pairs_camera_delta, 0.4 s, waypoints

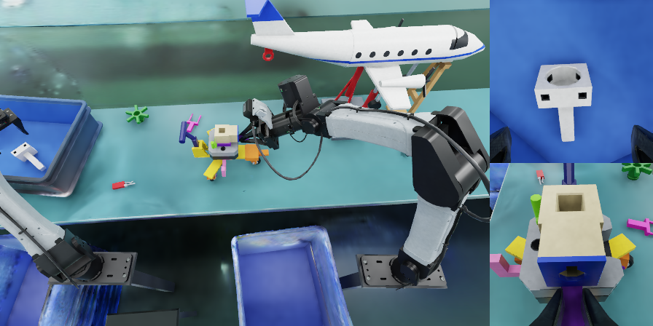R -1 -72 705, -87 25 43, 0 -87 49, 14. L -684 -66 739, 2 48 88, 63 -69 36, 82. Camera 714, -1 -49 -87

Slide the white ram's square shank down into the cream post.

R: position x=+0 y=+0 z=+0 rotation rx=+0.0 ry=+0.1 rz=+0.0 grip=-14 | L: position x=-9 y=+1 z=+8 rotation rx=-0.3 ry=-0.9 rz=-0.4 grip=+1
